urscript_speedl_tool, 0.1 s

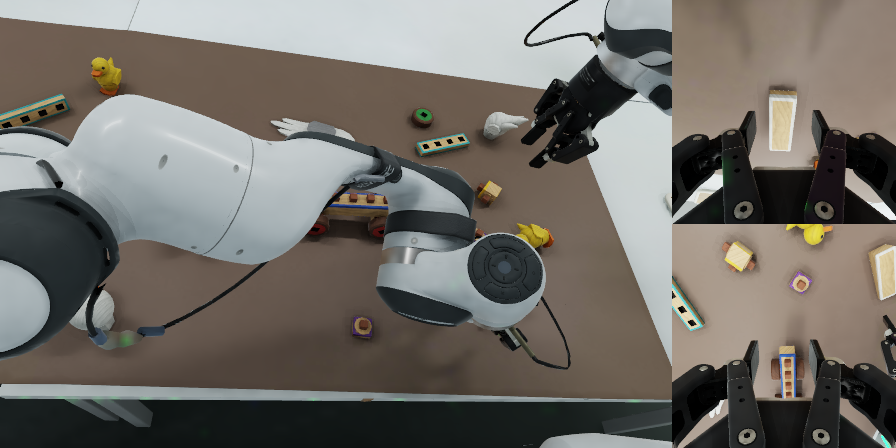R 407 484 478, -18 98 -2, 2 -2 -100, 47. L 365 654 261, 41 88 22, -51 2 86, 54. Camera 714, 14 84 53, 99 -16 0

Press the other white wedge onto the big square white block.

speedl(in_tool([-0.001, -0.018, -0.004, 0.08, 0.00, 0.00]), a=5) # right
rq_move(117) # right
speedl(in_tool([-0.006, 0.001, 0.050, 0.00, 0.00, 0.00]), a=5) # left
rq_move(99) # left
